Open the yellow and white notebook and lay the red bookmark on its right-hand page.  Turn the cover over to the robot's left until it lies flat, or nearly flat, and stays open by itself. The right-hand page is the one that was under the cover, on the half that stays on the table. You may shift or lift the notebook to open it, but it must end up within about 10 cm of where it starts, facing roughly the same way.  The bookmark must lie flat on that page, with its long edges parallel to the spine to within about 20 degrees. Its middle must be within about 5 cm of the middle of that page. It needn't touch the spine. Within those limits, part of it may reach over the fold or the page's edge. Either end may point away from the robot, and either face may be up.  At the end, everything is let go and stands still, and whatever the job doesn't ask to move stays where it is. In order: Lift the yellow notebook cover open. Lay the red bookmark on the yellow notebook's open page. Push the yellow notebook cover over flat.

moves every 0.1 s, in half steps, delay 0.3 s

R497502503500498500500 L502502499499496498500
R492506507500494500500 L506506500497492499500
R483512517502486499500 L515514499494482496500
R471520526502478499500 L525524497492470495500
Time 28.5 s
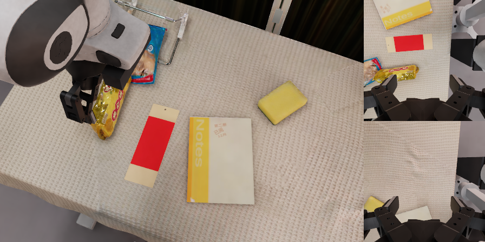C565 R581636281499600501465500406085e539551170 L466640324499600495463495407085e423551218

R457532538502468499500 L533536498486460492500
R447544546502460499500 L540546500484452491500
R441554552502454499500 L543552501481448490500
R437558554502452499500 L546554502481446490500
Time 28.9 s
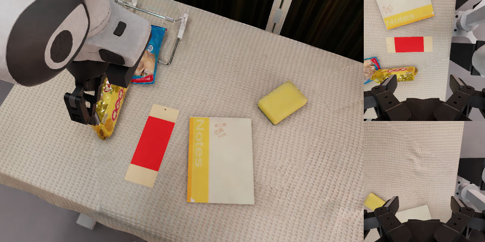C565 R579636283500600502470502405085e540551170 L467640323501600493470494405085e423550219

R437560554502452499500 L546554502481444490500
R437560554502452499500 L543556501482444492500
R439560553503450501500 L542556499480444493500
R439560553503450501500 L542556499480444493500
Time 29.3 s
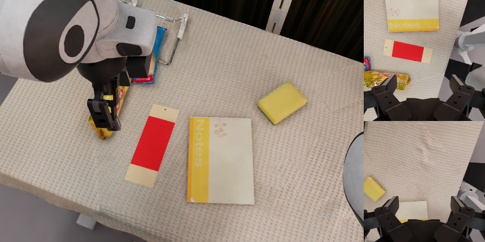C565 R571642290501600504491504400085e543549175 L473646323509599487493487401085e426548224

R441560552503450501500 L540556500482444492500
R441562552502452499500 L540558500482444492500
R439562553502452499500 L538558499481444490500
R439562553502452499500 L538558499481444490500
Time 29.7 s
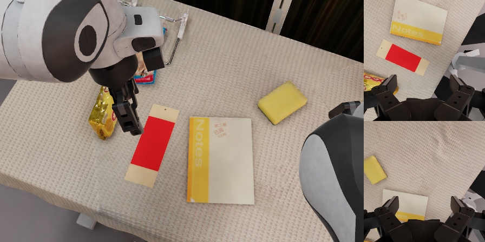C565 R562648298501600506515506401085e547546182 L479652323518597482519478404085e428546230

R439562555502450499500 L535560497482444492500
R440560557502450499500 L535560497480444493500
R443562558500450500500 L535560497480444493500
R443564558500452500500 L535562497480444493500
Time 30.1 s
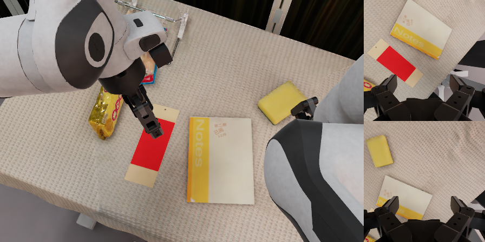C565 R553656305501600508538508408085e549544192 L485658323529594480542469415085e431545235

R445568557500452500500 L535562496480446493500
R446572556502452499500 L535564496480446493500
R448576556502450499500 L532564494480446493500
R448578554502450499500 L530566495481446494500
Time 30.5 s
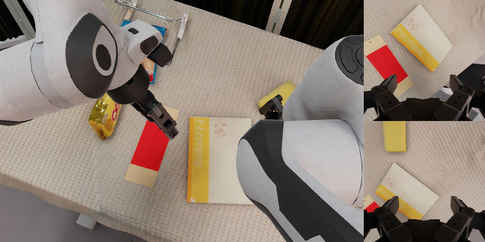C565 R545664312500599510559508420085e550543203 L489665323540590482561459432085e433544240

R451578551502452499500 L528566494481446494500
R454580547502454499500 L526568495481446494500
R460578543502456499500 L521566494481448494500
R465574539500460500500 L518564496482450496500
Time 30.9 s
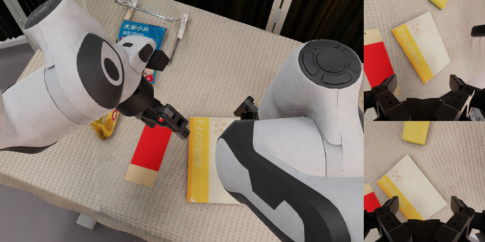C565 R538673318498599512577509436085e549544215 L494672323550586486573450454085e435543246

R470570533500468500500 L513558495484458497500
R475564529500476500500 L511552496487466499500
R479552523500484500500 L507542497491476499500
R484544519500488500500 L506540498494484500500
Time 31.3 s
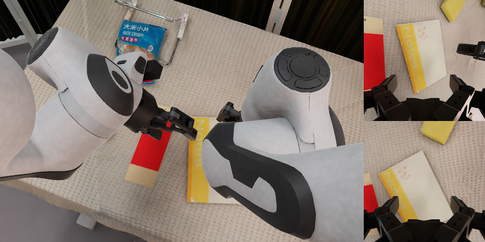C565 R533682323496599513588509453085e548547227 L497680323557582492579443479085e438543252

R489534515500492500500 L506538498496490501500
R490530512 L506538500499494503500
R492526512 L509538501499496503500
R491526510 L509536501499496503500
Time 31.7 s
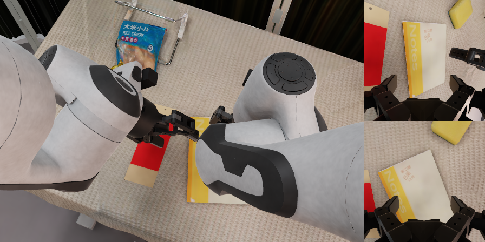C565 R530689326495599512591509460085e547550234 L498684322559580496580440493085e440544257

R493526509 L510536503
R493526509 L508536504
R495522508 L507530502
R494518507 L505524502
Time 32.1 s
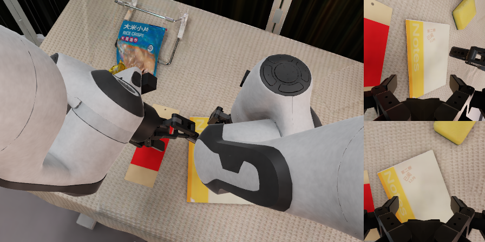C565 R530691326495599512591509460085e547551237 L499687322560580497580440496085e442544260

R496514506 L505520502
R496512506 L505516502
R496512506 L505514502
R496512506 L504514500
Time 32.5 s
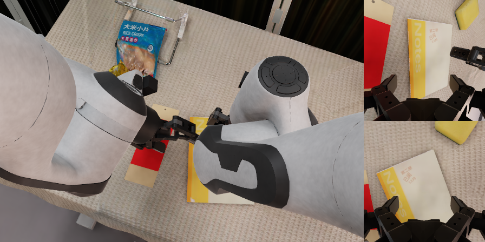C565 R529692327495599512591509460085e547551238 L499689322560580497580440497085e444545263

R497512503 L504514500
R497508503 L503510501
R499504503 L501506502
hold
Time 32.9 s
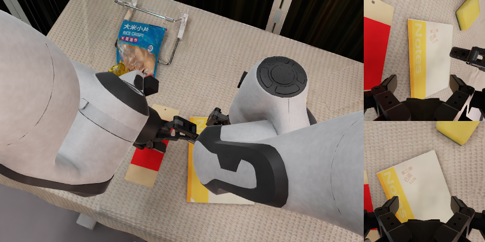C565 R529693327495599512592509461085e547552239 L499690322559580497580441496085e444545264

hold
hold
hold
hold
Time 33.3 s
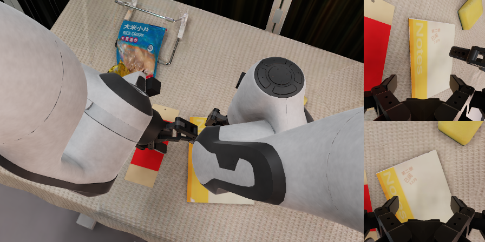C565 R529694328495599512592509462085e547552240 L499692322559581497581441496085e445545265

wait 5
R504500499502504499500 L499500498
R506502498504506499500 L502502499501500497500
R511508502509516496500 L502508499500500494479
R518514502514524497500 L504516499499500492479
R521524499518532496500 L505524496498500488464
R523530498518538496500 L507530497497500486473
R525532497519540495500 L510534498496502484464
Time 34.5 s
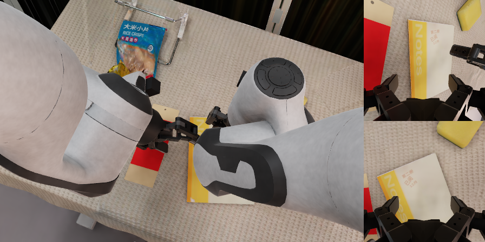C565 R530694329497599515591509459085e546553240 L500692323559580498580441496077e446546266

R523532500520542497500 L511534502496502482474
R522530502522542496500 L513534506496500482465
R522530502522542496500 L511534507496500482475
R518534502518534497500 L511538507496500482475
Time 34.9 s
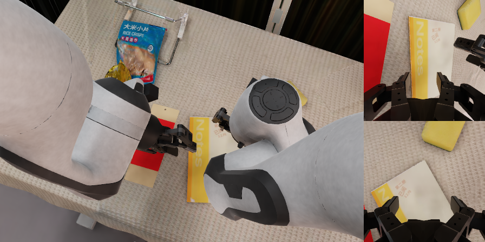C565 R533697330503597525583511446085e542554242 L500695322563578498578437496040e447547269

R513538501514526497500 L513540506496500484484
R511534502508518499500 L511532507498500488494
R513530501506512498500 L511530507496500491500
R512524504504508499500 L509526507497502493500
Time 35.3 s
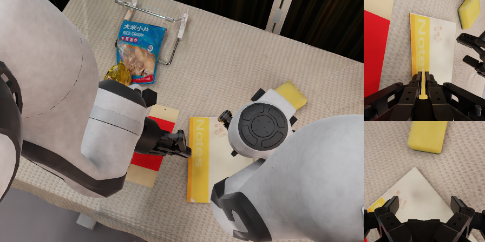C565 R536700330510594533573516433085e532557244 L501699321567574498574433496004e449549275

R510516505502508499500 L509520507497500493500
R507516506503506501500 L507518506498500494499
R505516507503506501500 L507516506500500494499
R503516507503506501500 L506514504499500492499
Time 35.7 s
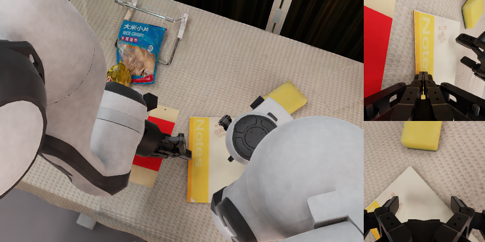C565 R536704330512593535570517431085e527560246 L502703321568573497573431496002e451551280

R505518507503506501500 L506514504497500493499
R503518507503506501500 L506514504497500493499
R503518507503506501500 L506514504498500494499
R503516507501506502500 L506512504498500494499
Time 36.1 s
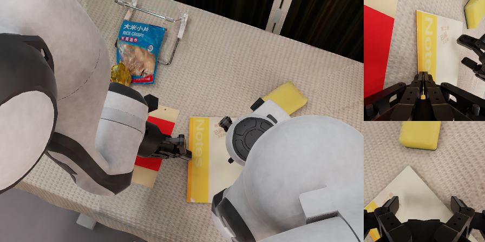C565 R536705330512593535570517431085e526561247 L502705322569573497573431496002e452552282

R502516506501506502500 L506510504498500494499
R500514506501506502500 L506510504498500494499
R503514507501506502500 L506508504498500494499
R503512507501506502500 L504508505498500494499
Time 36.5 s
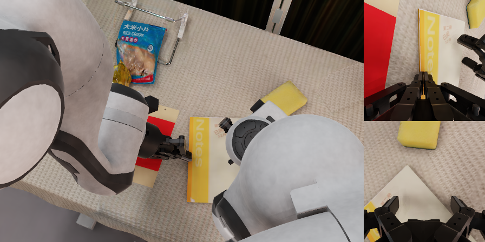C565 R537707330512593535570517431085e525562248 L502706322568573497573431496002e453553284

R503510507501506502500 L504508505498500494499
R505510507501508502500 L504508505498500494499
R505510507501508502500 L504508505498500494499
R504508505501506502500 L504508505498500494499
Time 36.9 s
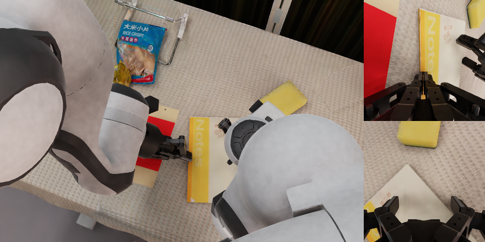C565 R536707330513593535571516431085e525563248 L502707322568573497573431496002e453553284

R501506504 L503508503498500494499
R501504504 L503508501
R500504504 L501508502
R500502504 L500508500
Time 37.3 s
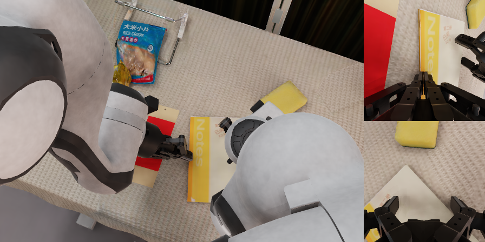C565 R537708330513593535569517429085e525563249 L502706322570572497572430497002e453553285

R497502503 L500508500
R497500503 L500508500
L500508500
L499508498
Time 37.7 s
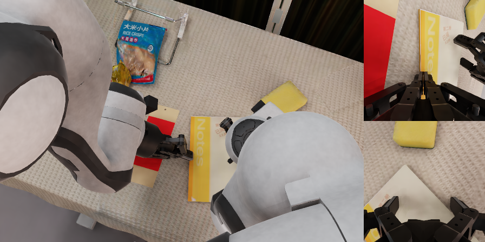C565 R537708330513593535568517429085e525563249 L503706322571571497571429497002e453554285

L499508498
R494498502 L499508498
R493498505 L499510498
R489498504 L499510498
R488500502 L501510497
R485500499 L501510497
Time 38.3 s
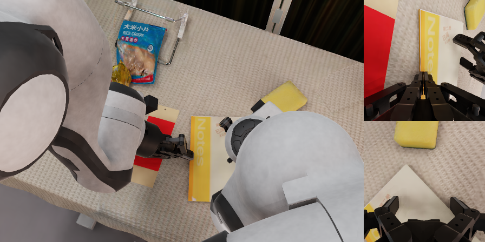C565 R537709331513593535568517429085e525564250 L503706322571570497570429497002e453554286

R480500499 L501510497
R476500498 L501510497
R474500499 L501510497
R471500498 L501510497
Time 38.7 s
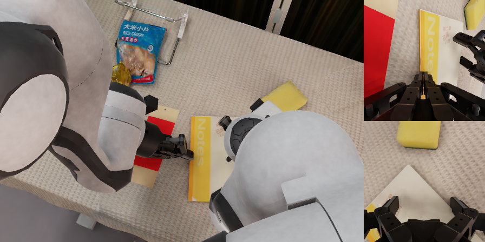C565 R536708331513593535568518429085e525564250 L503706322571570497570429497002e453554286

R471500498 L501510497
R470498499 L501510497
R470494499 L501510497
R470488499 L501510497
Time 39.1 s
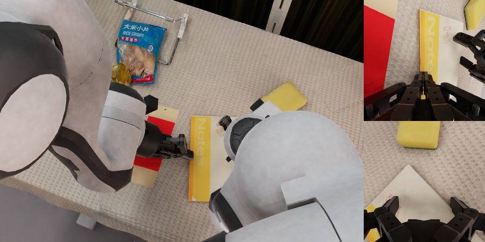C565 R536708331513593535568518429085e524564250 L503706322571570497570429497002e453554286

R468482499 L501510497
R465476498496496500500 L501510497
R463470497492494501500 L501510497
R460462496488490507500 L501510497
R459456494483488513500 L501510497
R459448492484484521500 L502510495
R457438493486484525500 L502510495
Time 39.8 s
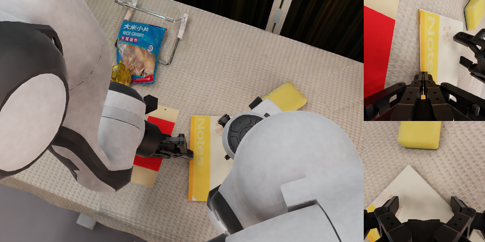C565 R536708332513593534568517428085e526563250 L503706323571570497570429497002e453554286

R454430492487482528500 L502510495
R453428490488480530500 L504510494
R451430489488478530500 L504510494
R449436485488478530500 L505510492
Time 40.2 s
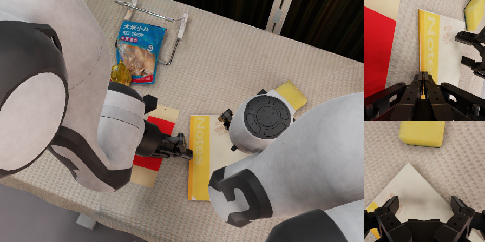C565 R535706332503596527569517429085e540560250 L503706323571570498570429497002e453554286

R451446482488478530500 L505510492
R451456482489478528500 L505510492
R454470481491480521500 L505510492
R456476480491480521500 L507510491
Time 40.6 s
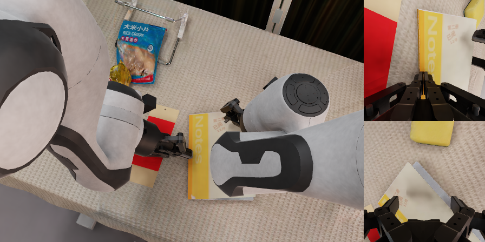C565 R533698333486597522569525432085e556556246 L502706323571570498570429497002e453554286

R458482479491478522500 L507510491
R462488478491480521500 L507510489
R466496477489480523500 L507510489
R476502477489480523500 L507510489
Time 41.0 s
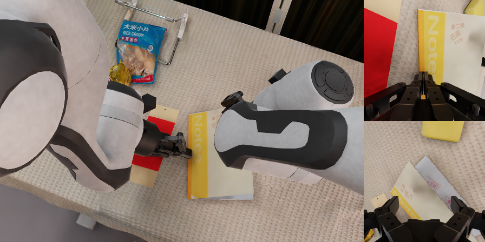C565 R531693333474594520568533435085e563555243 L502706323571570498570429497002e453554286

R485504478492482524500 L507510489
R492506478494484524500 L507510489
R493508477496486517500 L507510489
R495508476495488510500 L507510489
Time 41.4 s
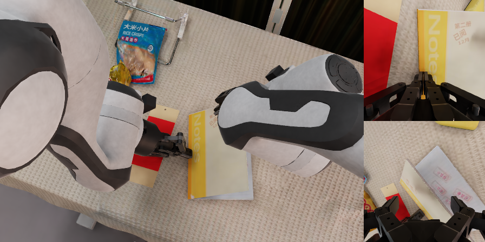C565 R526690334462591516567539437085e568556243 L502706324571570498570429497002e453554286

R493508475495488504500 L507510489
R492506473494488502500 L507510489
R492506473496488500500 L507510489
R495506470496488500500 L507510489
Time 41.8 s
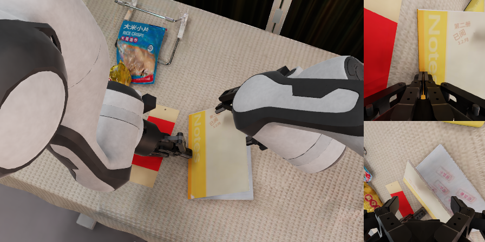C565 R526690334455588516564545437085e574558244 L502706324571570498570429497002e453554286

R499506475496490500500 L507510489
R501504480497492499500 L507510489
R505502485 L507510489
R507502491 L507510489
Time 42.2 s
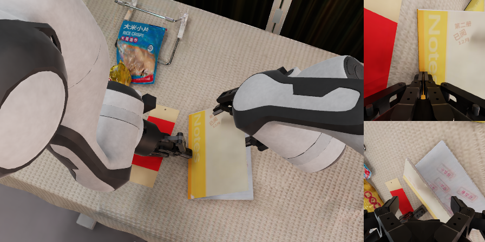C565 R524691333453587514565545439085e575558244 L502706324571570498570429497002e453554286

R508500493 L507510489
R508500493 L507510489
R507500495 L507510489
R505498496 L507510489
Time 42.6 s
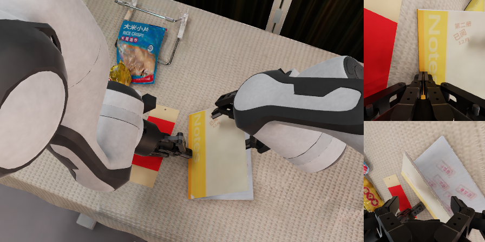C565 R524691332452587512567545441085e575558244 L502706324571570498570429497002e453554286

L507510489
L507510489
L507510489
L507510489
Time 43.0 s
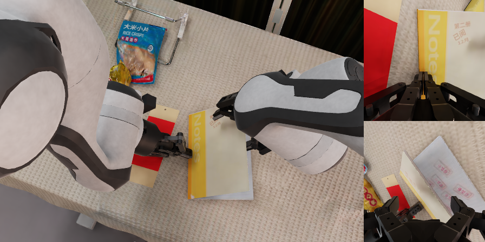C565 R525691331453588512567544441085e574558243 L502706324571570498570429497002e453554286

L507510489
L507510489
L500504489
L494498489
L482488492
L471476492
L459460494499504509514
L453446494499504515505
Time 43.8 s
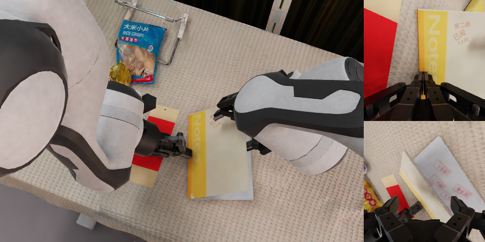C565 R525691331454588512568544441085e574557243 L502706324571570498570429497002e453554286

L454438498504508528516
L456436502507510542508
L457442505510512550524
L462450506512514553516
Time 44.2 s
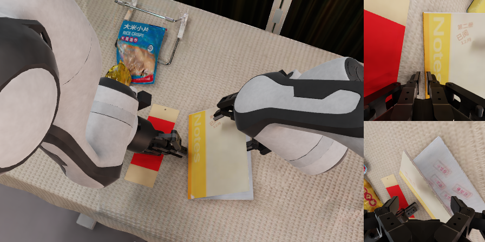C565 R525691331454588512568544441085e574557243 L498705324568573495573432495011e451553284

L462462508512514553528
L459472509513512553520
L457482512515512552525
L460490513515512552516
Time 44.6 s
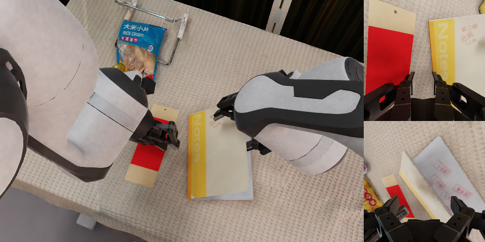C565 R525691331454588512568544441085e574557243 L491701327549587493586450486032e449549276

L473488508514506537514
L481492507514504531518
L483496506513504529511
L485498506512504527509
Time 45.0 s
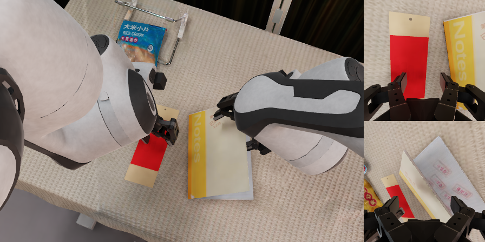C565 R525691331454588512568544441085e574557243 L485702330524597493594475476058e450548274

L489500506513502523500
L495502504513502518500
L500502504512500515500
L503504503512498508508
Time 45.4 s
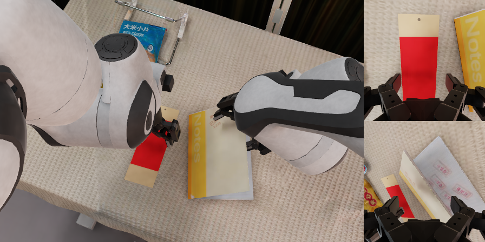C565 R525691331454588512568544441085e574557243 L482703331509599494595490471073e450549274

L507504506510498505508
L511500507509498501505
L513494506509498501500
L515488507510496498500
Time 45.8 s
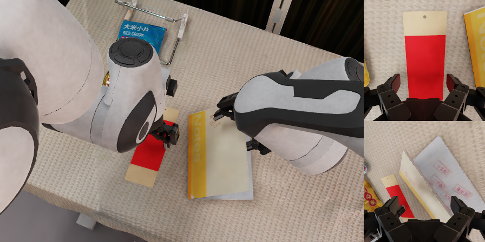C565 R525691331454588512568544441085e574557243 L480705331500600496595498468078e451549276

L515486507510496498500
L515484507510496498500
L515484507510496498500
L512486504507498497500
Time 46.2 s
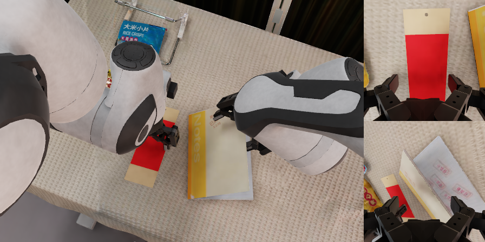C565 R525691330453588512567544440085e574558243 L479707331499600496595500468081e452550278

L508488499
L501490497
L498490494
L498492494
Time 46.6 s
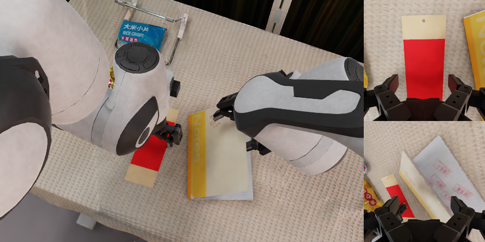C565 R525691330453588512567544440085e574558243 L481706332499600499595500469081e453550277

L498494494
L499496496
hold
hold
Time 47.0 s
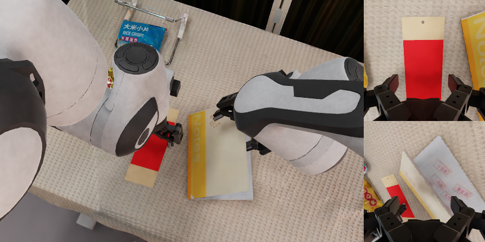C565 R525691331453588512567544440085e574558243 L481705332500600500595500469081e452550276

hold
hold
hold
L500508500
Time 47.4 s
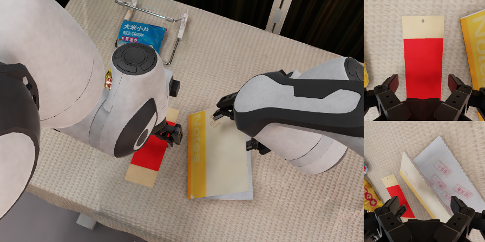C565 R525691331453588512567544440085e574558243 L481704332500600500595500469081e452549276

L498516501
L497522499
L497526499500498500500
L498526501
L501528502
L501528504
L503528503
L503526503
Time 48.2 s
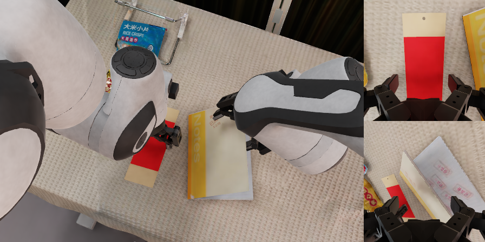C565 R525691331453588512567544440085e574558243 L481706331500600501595500469081e452550277

L504524505
L504520505
L505518507
L505516507
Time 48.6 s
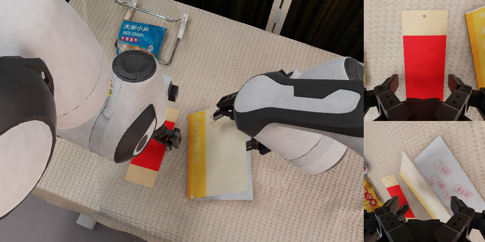C565 R525691331453588512567544440085e574558243 L480708331500600501595500470081e453550278

L505514509
L505514509
L504514509
L503512507
L503510507
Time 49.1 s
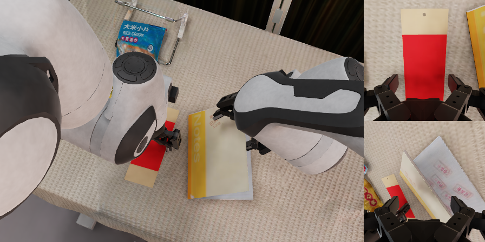C565 R525691331453588512567544440085e574558243 L480709331500600501595500470081e454551279

L502506506
L501502504
hold
hold
